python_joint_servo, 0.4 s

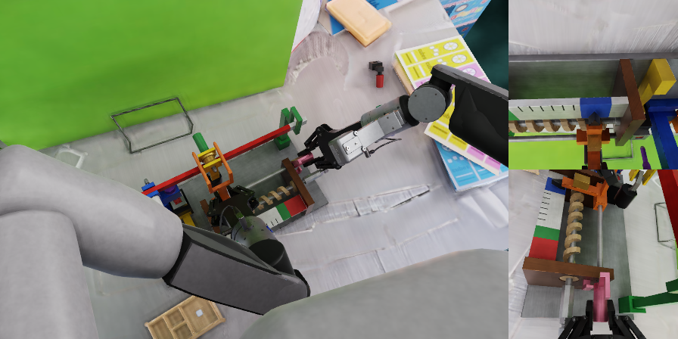R joints 28 49 -56 -74 6 -23 48, 395 -142 74, 11 74 -67, 93 15 32, 16. L joints -83 2 139 -109 53 55 -79, 361 38 124, 72 11 -68, -15 99 0, 16. Camera 117 64 928, 32 -11 -94, -32 -95 0
right.servo_j([0.480, 0.861, -0.969, -1.290, 0.099, -0.402, 0.840])
right.gripper.move(0.016)
left.servo_j([-1.455, 0.035, 2.431, -1.909, 0.928, 0.957, -1.373])
left.gripper.move(0.016)

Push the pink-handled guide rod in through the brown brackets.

right.servo_j([0.480, 0.856, -0.971, -1.296, 0.096, -0.394, 0.838])
right.gripper.move(0.000)
left.gripper.move(0.000)
